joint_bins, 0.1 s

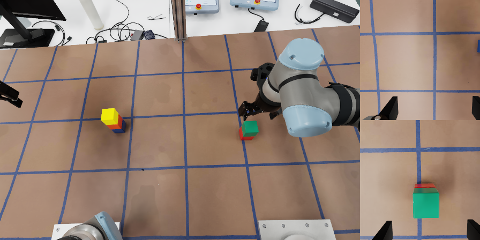R joints 87 -93 118 -117 -90 -3, 443 -262 172, 0 0 -100, 0 -100 0, 88. L joints -56 -84 -97 -88 90 34, 447 513 330, 0 1 -100, 1 -100 -1, 88. Camera 156 -21 808, 42 4 -91, -2 -100 -6

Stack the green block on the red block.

done
